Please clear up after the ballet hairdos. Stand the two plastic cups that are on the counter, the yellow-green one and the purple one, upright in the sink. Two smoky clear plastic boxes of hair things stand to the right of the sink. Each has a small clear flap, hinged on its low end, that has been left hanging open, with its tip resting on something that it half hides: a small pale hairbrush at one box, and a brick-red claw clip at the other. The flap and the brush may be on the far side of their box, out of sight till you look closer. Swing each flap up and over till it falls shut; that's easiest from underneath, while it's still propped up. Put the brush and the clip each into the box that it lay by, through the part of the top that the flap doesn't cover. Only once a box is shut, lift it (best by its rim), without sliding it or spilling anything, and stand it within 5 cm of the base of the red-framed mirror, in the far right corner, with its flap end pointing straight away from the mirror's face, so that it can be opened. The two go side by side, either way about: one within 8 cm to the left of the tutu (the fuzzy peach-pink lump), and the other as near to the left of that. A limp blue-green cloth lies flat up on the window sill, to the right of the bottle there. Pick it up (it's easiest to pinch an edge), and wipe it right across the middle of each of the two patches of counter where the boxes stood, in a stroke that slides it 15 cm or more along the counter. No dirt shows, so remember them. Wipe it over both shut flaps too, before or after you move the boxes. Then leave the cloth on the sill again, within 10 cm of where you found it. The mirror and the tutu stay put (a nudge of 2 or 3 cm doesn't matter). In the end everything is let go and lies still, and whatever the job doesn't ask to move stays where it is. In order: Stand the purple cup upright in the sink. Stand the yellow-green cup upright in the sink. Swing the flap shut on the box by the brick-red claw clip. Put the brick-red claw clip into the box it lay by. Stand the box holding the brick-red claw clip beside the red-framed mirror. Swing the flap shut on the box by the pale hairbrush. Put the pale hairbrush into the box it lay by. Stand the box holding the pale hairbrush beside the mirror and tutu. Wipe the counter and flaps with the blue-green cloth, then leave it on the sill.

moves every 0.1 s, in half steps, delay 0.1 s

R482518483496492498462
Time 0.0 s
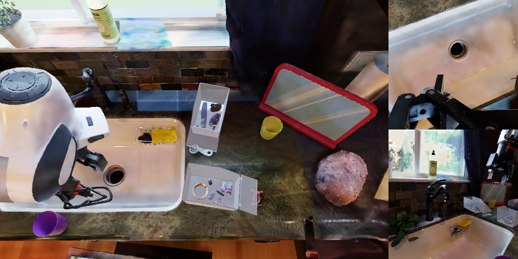C562 R425643300476597505408476532088e452566177

R462536467493486497462
R457540464493482497465
R447546456492480495475
R443550453493478497484
R437554451492476498493
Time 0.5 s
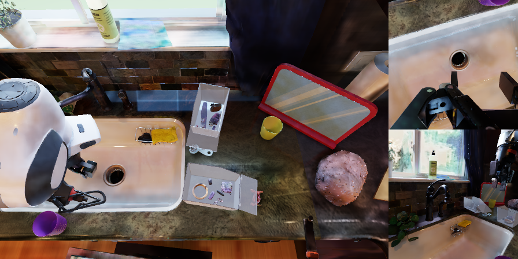C562 R419649294479598499406480526053e453566177

R452542462494480499500
R451542465494480499500
R447544466494478499500
R438552459494476499500
R450542471496482501500
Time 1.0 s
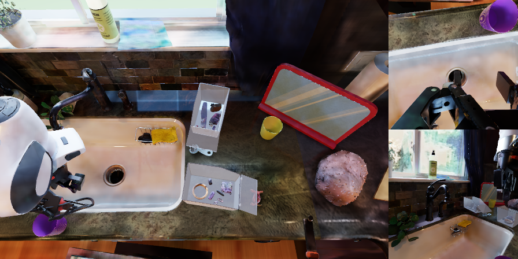C562 R410657285483598490402484514050e454565179

R449546469496482501500
R448548467496480501500
R439556461494476499500
R450544471496482501500
R451552470496484501500
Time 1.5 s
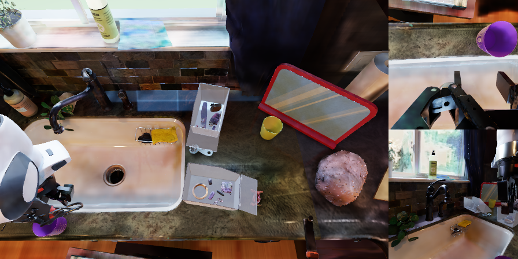C562 R401666277487598483401487503050e454563183

R453558468496484501500
R452564467496484501500
R458556472496486501500
R468552480498490501500
R476546489499494503500
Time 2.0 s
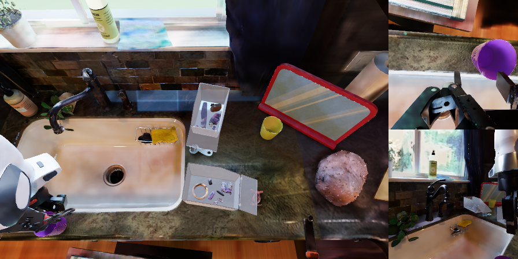C562 R394676271491597478401489494050e453561189

R483544492
R487538494
R487534494
R488528496
R488524496
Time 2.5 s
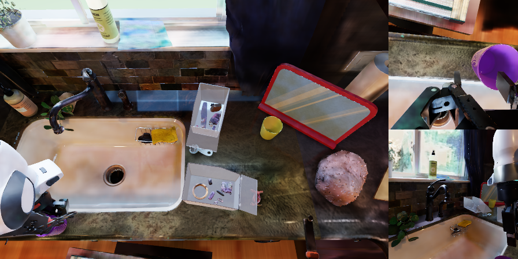C562 R393683269491597477401490493050e451560194

R488522496
R488522496
R488520496
R489514498
R490510499
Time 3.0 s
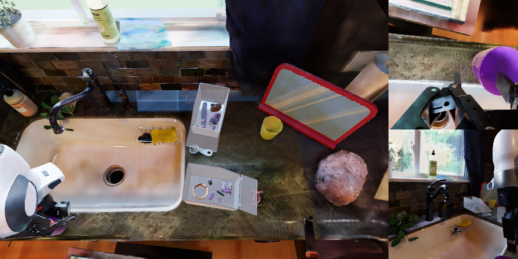C562 R392687268491597477401489493050e451559196

R491504501
R491504501
R491502501
R491502501
R494502502
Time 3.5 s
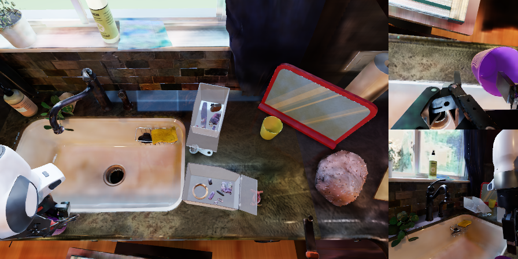C562 R392687268491597477401489492050e450559196

R496502501
hold
hold
hold
hold
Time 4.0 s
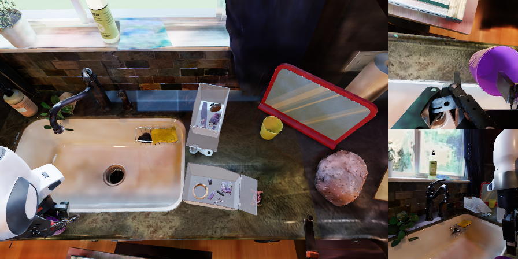C562 R391688268490597478401488492050e450559197

R492520503
R486534504
R484540505
R486544500
R489540498
R492536495
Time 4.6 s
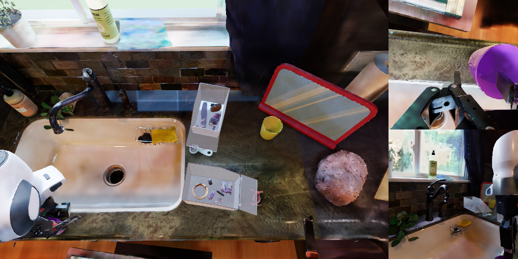C562 R389693269490597479401488492050e448558201

R494530494
R494524494
R494522494
R495520496
R497520495
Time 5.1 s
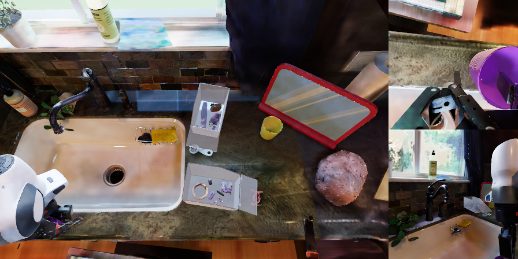C562 R388698268490597479401488492050e446558206

R498516497
R498510497
R497506499
R497502499
hold
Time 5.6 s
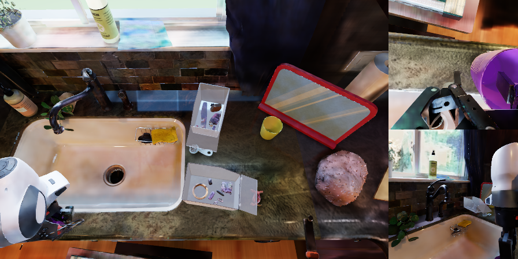C562 R388700267490597478401488492050e446558208

hold
hold
R497500499498500501460
R498500501498500501460
R498500501500500500460
R498500501500500500463
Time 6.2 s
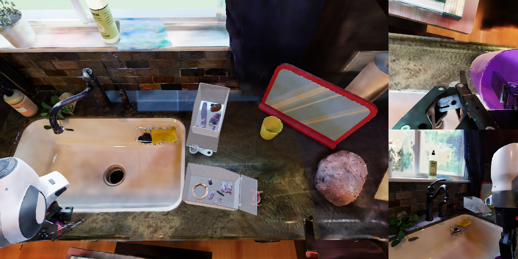C562 R388700267490597478401488492032e446558209

R498498501500500500472
R498498501500500500481
R498498501500500500491
R498500501500500500494
R501462504500500500494
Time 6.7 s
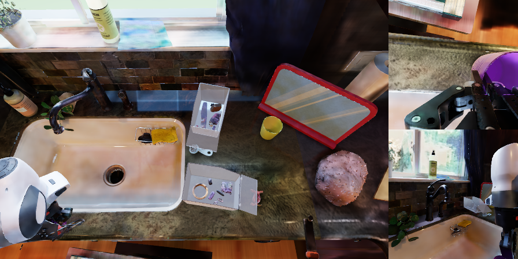C562 R388700267490597478401488492005e446558208

R503424508500500500494
R523422528500506500495
R547430550502510499495
R569450565501514497495
R564470551497510495495
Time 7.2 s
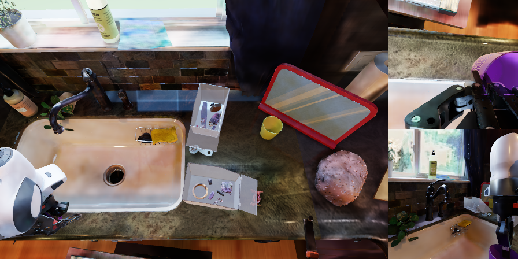C562 R389692272487597480401486495005e448558203

R565482553497510495495
R566488557497510495495
R570492567495512496495
R559494554495510496495
R560496559493510497495
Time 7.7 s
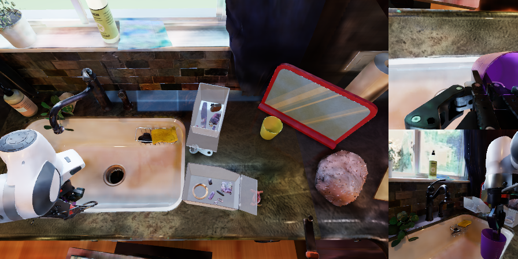C562 R399689283485597482401486503005e448558204

R561498561492510495495
R566496569495512496495
R556496557495510496495
R558496560493510497495
R562498562493510497495
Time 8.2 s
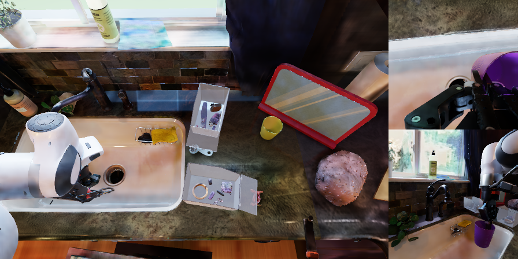C562 R409689295484597483402486512005e448557212

R569498572495512496495
R560498559493510497495
R561500561493510497495
R562502562493510497495
R569504569495512496495
